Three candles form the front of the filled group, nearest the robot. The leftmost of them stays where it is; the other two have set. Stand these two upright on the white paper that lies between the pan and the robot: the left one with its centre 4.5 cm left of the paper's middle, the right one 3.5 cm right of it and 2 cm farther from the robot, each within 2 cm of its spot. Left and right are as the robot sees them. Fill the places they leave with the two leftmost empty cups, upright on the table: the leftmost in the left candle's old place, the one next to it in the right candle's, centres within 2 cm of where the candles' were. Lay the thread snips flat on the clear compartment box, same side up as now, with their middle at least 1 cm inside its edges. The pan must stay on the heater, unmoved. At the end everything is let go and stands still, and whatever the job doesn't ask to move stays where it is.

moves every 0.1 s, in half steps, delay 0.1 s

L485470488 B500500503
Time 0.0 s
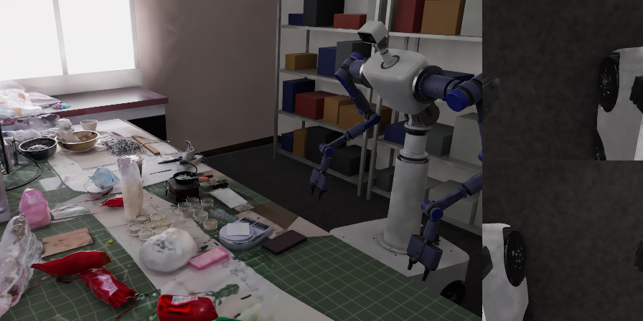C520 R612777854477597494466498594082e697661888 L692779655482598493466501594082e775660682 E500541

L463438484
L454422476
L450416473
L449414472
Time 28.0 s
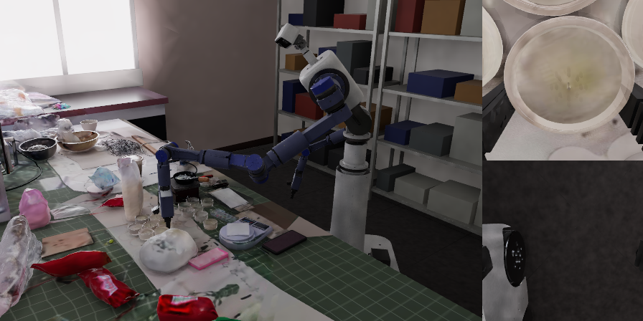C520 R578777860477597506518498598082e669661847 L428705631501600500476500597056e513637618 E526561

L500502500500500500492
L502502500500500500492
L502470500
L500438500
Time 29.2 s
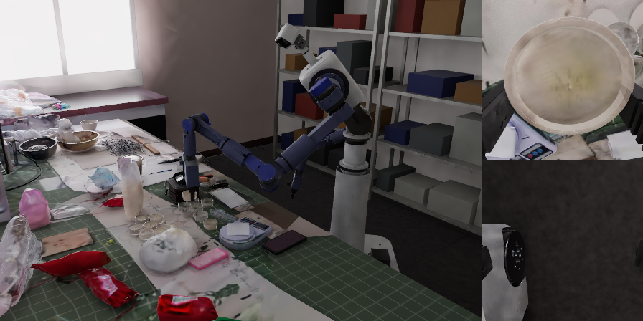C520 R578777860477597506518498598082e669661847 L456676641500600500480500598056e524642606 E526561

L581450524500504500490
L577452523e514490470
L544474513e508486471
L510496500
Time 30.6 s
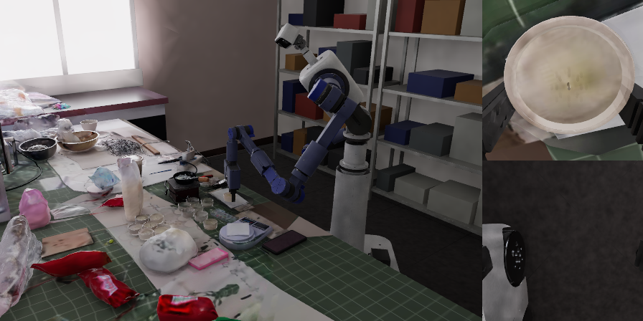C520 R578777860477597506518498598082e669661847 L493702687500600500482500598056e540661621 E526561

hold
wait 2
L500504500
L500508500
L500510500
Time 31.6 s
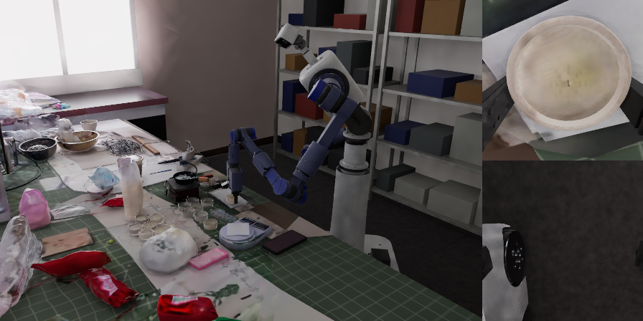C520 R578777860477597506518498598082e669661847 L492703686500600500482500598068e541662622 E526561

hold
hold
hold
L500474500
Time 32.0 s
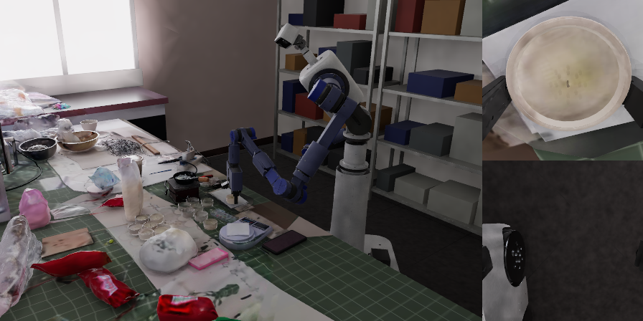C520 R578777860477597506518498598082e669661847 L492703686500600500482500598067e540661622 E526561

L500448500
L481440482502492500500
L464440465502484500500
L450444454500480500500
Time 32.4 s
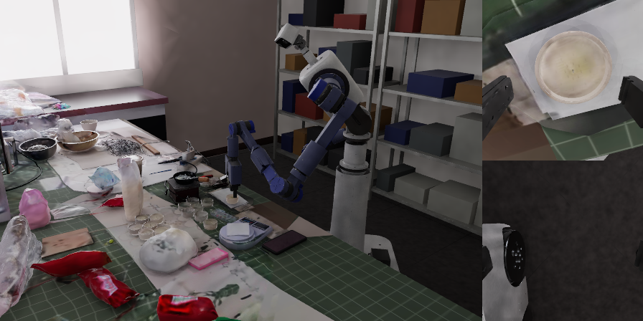C520 R578777860477597506518498598082e669661847 L489692682500600500476500597067e536659621 E526561

L442448444500476500500e459462470
L440448441500474500500e458456463
L438446439500476502500
L444450444500476502500
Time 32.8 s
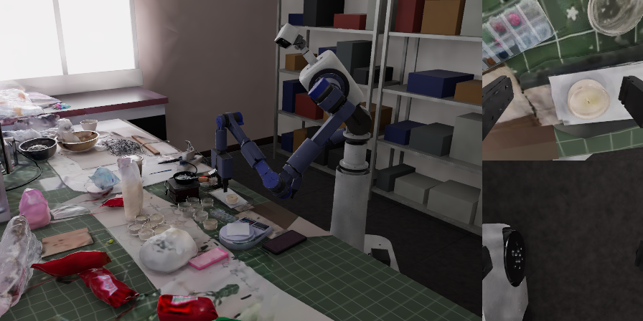C520 R578777860477597506518498598082e669661847 L477681670500600500459500591067e529652617 E526561

L447452447500476500500
L469472470500488500500e478470477
L491492492e491482482
hold
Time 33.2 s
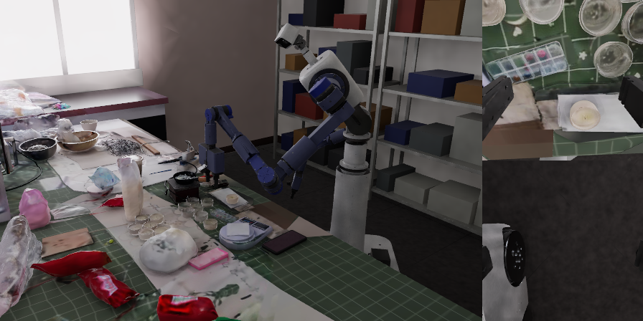C520 R578777860477597506518498598082e669661847 L470675663500600500449500586067e524647614 E526561

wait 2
L498502502e498498500
L485508505500502498500e491494502
L470518508501504496500e484488507
L456526508501504494500e478484510
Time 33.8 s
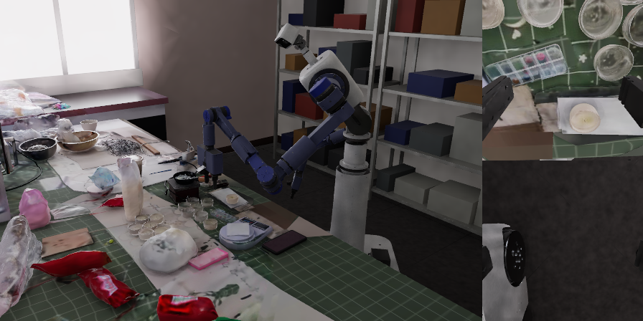C520 R578777860477597506518498598082e669661847 L467677663502600500450501587067e522645614 E526561

L444532507503504494500e471478513
L434534505503504494500e468474516
L425536498501502494500e464468519
L418538490e462464519
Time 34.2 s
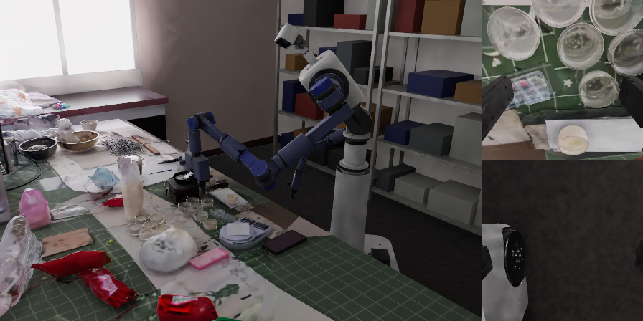C520 R578777860477597506518498598082e669661847 L453685663507600501453502588067e516640617 E526561

L416538482502500498500e464464517
L416534471e464460519
L416528461500498502500e464460519
L417522453499496504500e466458518
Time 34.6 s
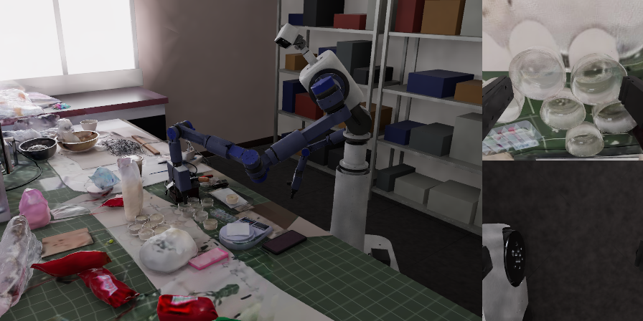C520 R578777860477597506518498598082e669661847 L434693657507600502453501588067e508632621 E526561

L424516449499494506500e470460517
L433510444497494506500e475464515
L443504446497496506500e477466514
L454500452499496506500e484474509
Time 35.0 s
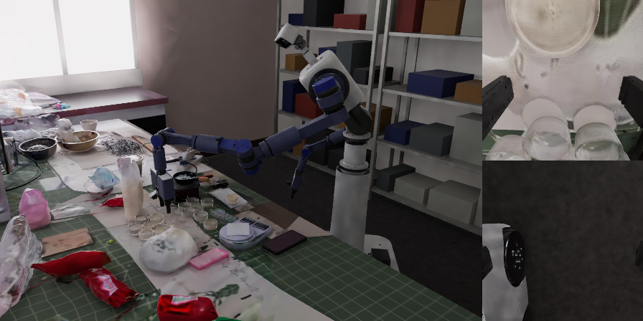C520 R578777860477597506518498598082e669661847 L420696646503600501450501587067e503625624 E526561

L466498463499496506500e488482508
L480498478e493488505
L493500493e495494503
hold
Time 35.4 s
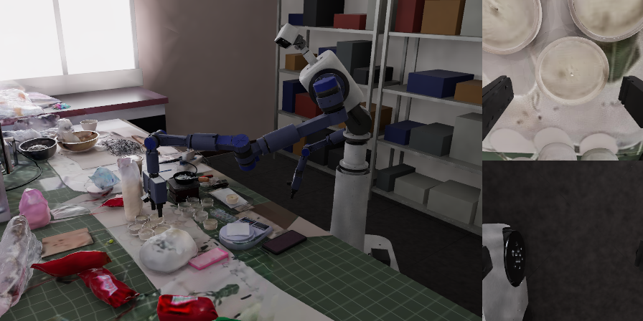C520 R578777860477597506518498598082e669661847 L416696640501600500449500586067e501622626 E526561

hold
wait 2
L499508506
L498518510
L498524508
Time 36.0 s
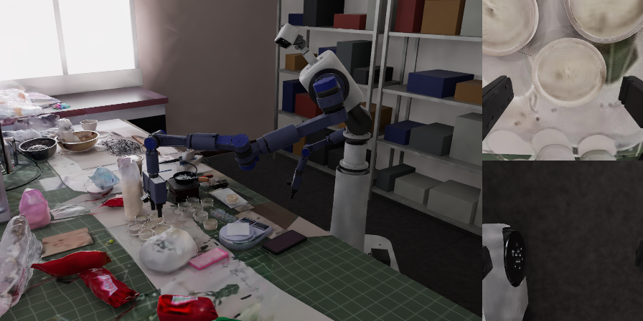C520 R578777860477597506518498598082e669661847 L415697642500600501449500586067e501622627 E526561

L500526502
L500528500
L502522500
L502516502
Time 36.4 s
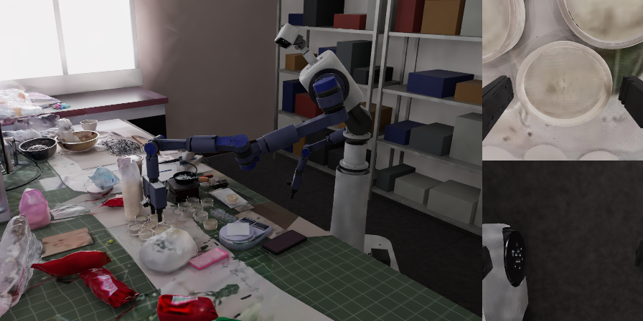C520 R578777860477597506518498598082e669661847 L415703642500600501449500586067e501623629 E526561

L500516500
L500510500498500500479
L500502500498500500479
L500500500500500500490
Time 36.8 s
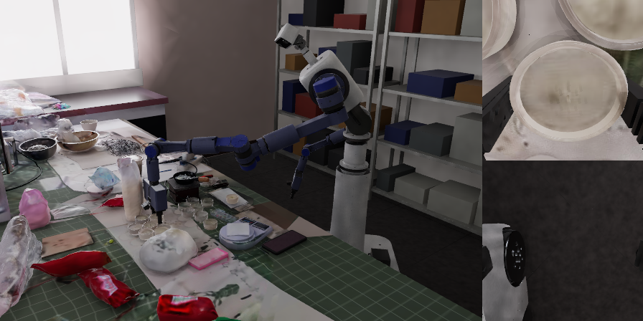C520 R578777860477597506518498598082e669661847 L415705642501600500449500586056e501623630 E526561

L500500500500500500492
L500500500500500500492
L500500500500500500492
L500468500
L500436500
L519430516500506500490
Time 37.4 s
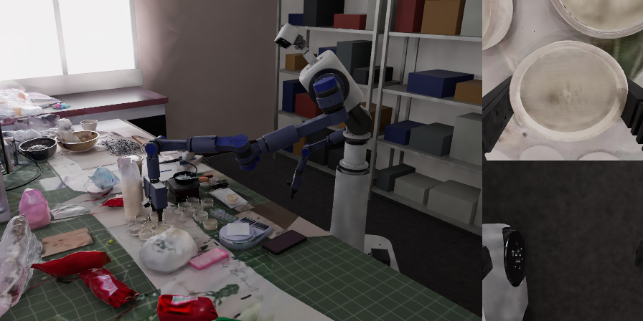C520 R578777860477597506518498598082e669661847 L415699643501600500450500586056e501623628 E526561

L538436536500512500490
L552444547500516500490
L559450552500518500490
L561452553500518500490
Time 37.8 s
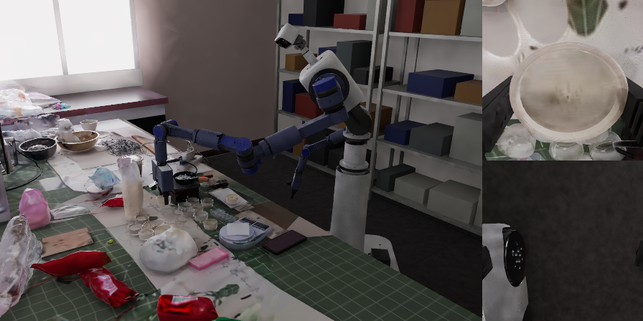C520 R578777860477597506518498598082e669661847 L425685653500600500460500592056e504624620 E526561

L560450557500518500490
L561450555500518500490
L560448557500518500490
L560450557500518500490
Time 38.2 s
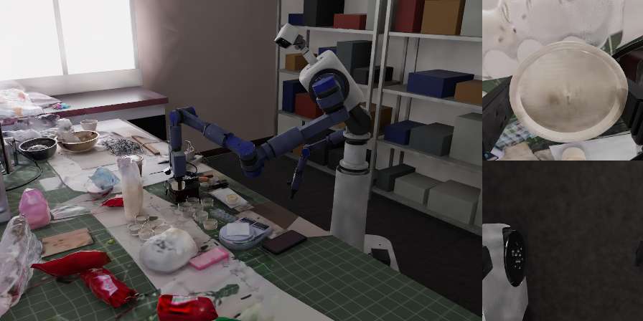C520 R578777860477597506518498598082e669661847 L439674665500600500472500596056e506626617 E526561

L560450557500518500490
L560448557500518500490
L560448559502518500490
L560448559502518502490
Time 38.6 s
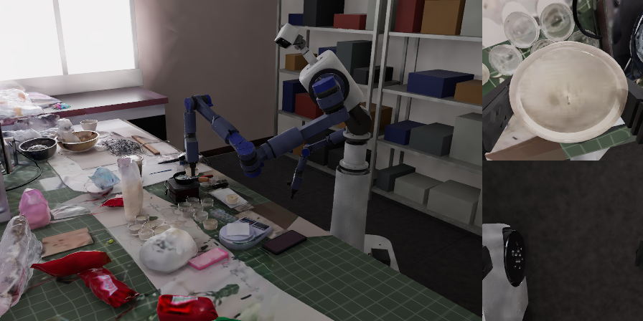C520 R578777860477597506518498598082e669661847 L452664677501600500485500599056e505626620 E526561

L560448557500518502490
L559452554500518500490
L555454553500516500490e480472520
L529474530500508500490e484474507
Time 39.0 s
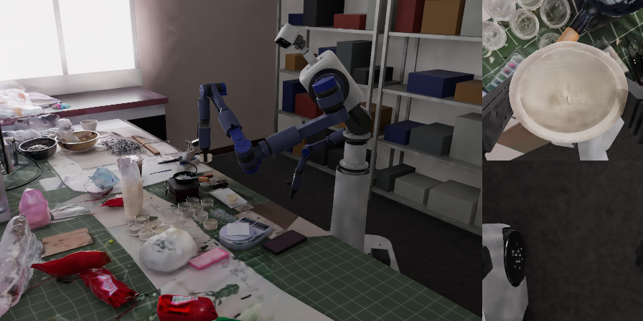C520 R578777860477597506518498598082e669661847 L465653690500600500498500600056e503625624 E526561

L505492505
hold
hold
L502530509e506514501
L513606529498498500490e526548505
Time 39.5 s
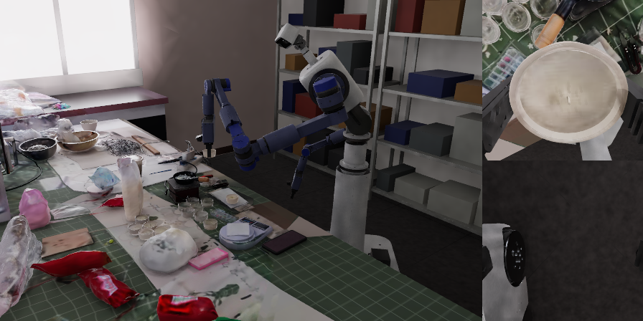C520 R578777860477597506518498598082e669661847 L466654692500600500499500600056e503626625 E526561

L535682550e549584510
L562714557e566598509
L578698550500502498490e568588507
L563630533e550558504
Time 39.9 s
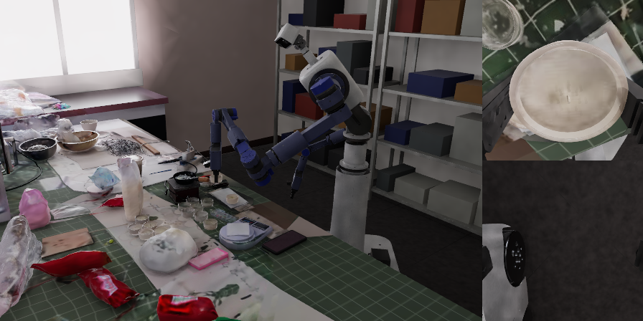C520 R578777860477597506518498598082e669661847 L477695702500600499499501600056e512639627 E526561

L530550512e522524500
L506508501
hold
hold
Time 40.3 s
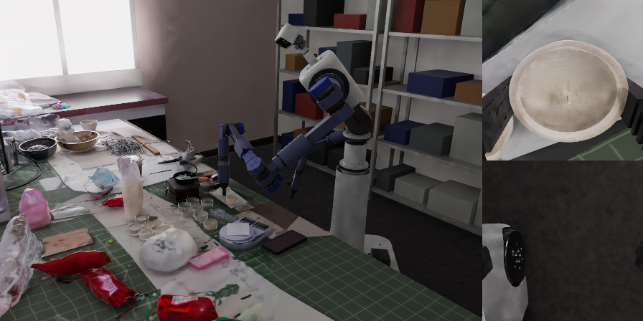C520 R578777860477597506518498598082e669661847 L481702704501600499499501600056e517645627 E526561

hold
L500504500
L500510500
L500510500
L500508500
L500506500502502500514
L500502500502502500512
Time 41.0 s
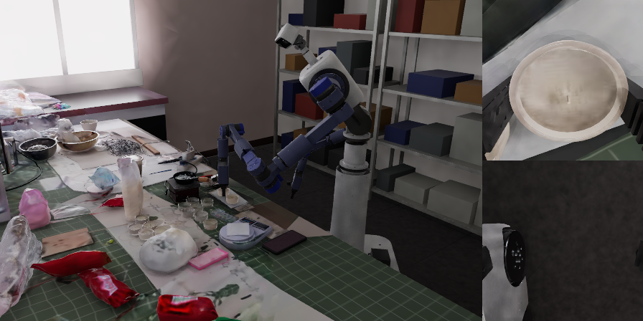C520 R578777860477597506518498598082e669661847 L480703704500600500499500600062e517645627 E526561

L500500500500500500505
hold
hold
hold
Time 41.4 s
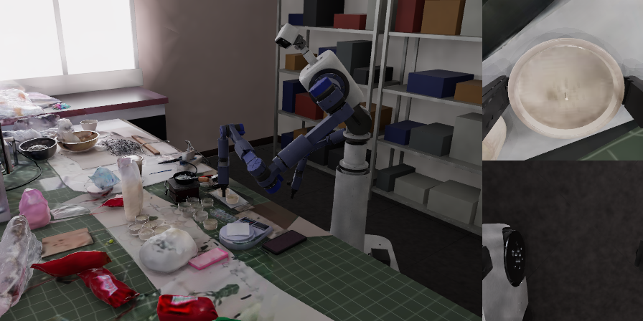C520 R578777860477597506518498598082e669661847 L480703704500600500499500600068e517644627 E526561

L500474500
L500448500
L494436470
L489430439
L487434420
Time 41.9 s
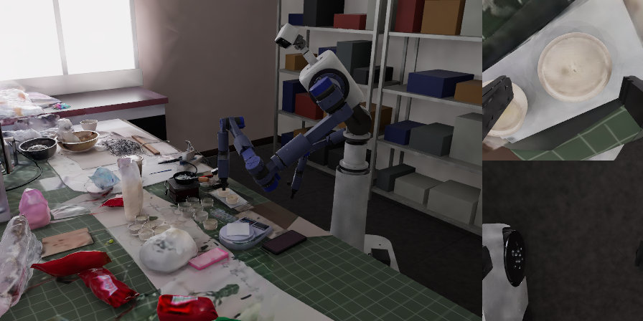C520 R578777860477597506518498598082e669661847 L480691698500600500499500600068e515641622 E526561

L486440414
L486444414
L487446418
L493470454
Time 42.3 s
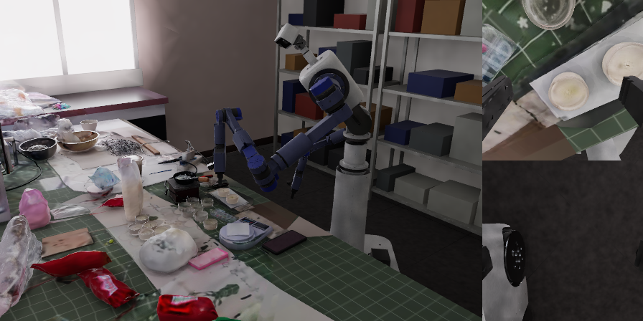C520 R578777860477597506518498598082e669661847 L477678680500600500500500600068e516636611 E526561

L496494489
hold
hold
hold
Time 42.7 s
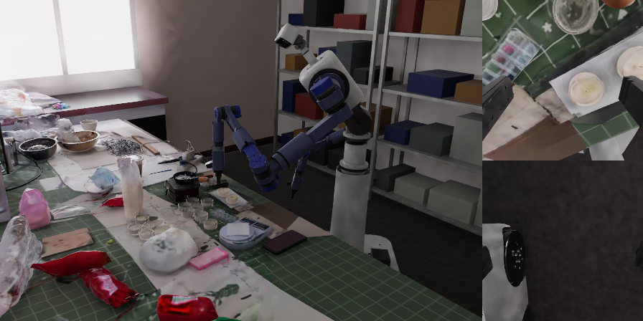C520 R578777860477597506518498598082e669661847 L476677677500600500498500600068e519634605 E526561

L495510483e507498485
L484538436501500496500e531492447
L474564375e559484408
L472574330e581472385
L477568310e587460384
